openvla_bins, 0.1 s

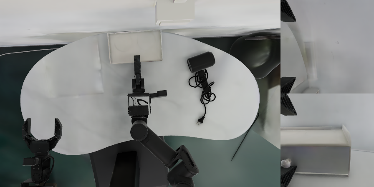R -13 -169 1091, -4 -99 15, 3 15 99, 101. L -406 86 991, 0 -100 9, 100 1 3, 108. Camera 1166, -1 17 -99

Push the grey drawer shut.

128 128 128 128 128 128 232 128 128 128 128 128 128 255
